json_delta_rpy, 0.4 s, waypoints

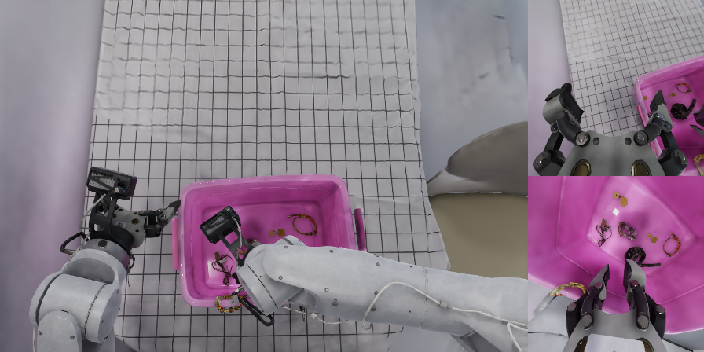R 342 30 152, 9 17 -98, 64 -76 -7, 24. L 455 234 244, 79 -14 -60, -17 -99 0, 121. Camera 317 36 996, 24 -3 -97, 5 -100 4

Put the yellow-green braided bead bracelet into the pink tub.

{"right": {"position": {"x": -56.0, "y": 9.9, "z": 83.4}, "rotation": {"roll": -6.5, "pitch": 5.9, "yaw": 2.5}}}
